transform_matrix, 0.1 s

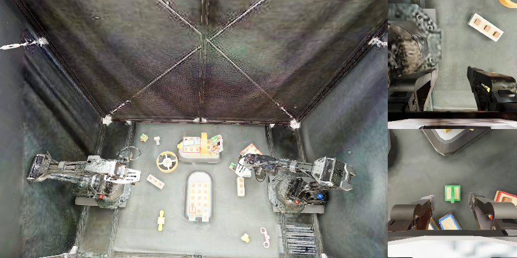R 142 -198 71, 18 30 -94, 85 -53 -1, 52. L -2 335 200, 0 0 -100, 0 -100 0, 45. Camera -219 19 1228, 44 2 -90, 3 -100 0
right matrix: 0.503 0.846 0.177 0.142 0.793 -0.533 0.296 -0.198 0.345 -0.009 -0.939 0.071; gripper: 0.052
left matrix: 1.000 0.001 -0.001 -0.002 0.001 -1.000 0.000 0.335 -0.001 0.000 -1.000 0.200; gripper: 0.045

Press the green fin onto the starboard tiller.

right matrix: 0.502 0.847 0.178 0.141 0.794 -0.532 0.295 -0.201 0.344 -0.007 -0.939 0.071; gripper: 0.053
left matrix: 1.000 0.000 0.000 -0.002 0.000 -1.000 -0.002 0.335 0.000 0.002 -1.000 0.200; gripper: 0.046
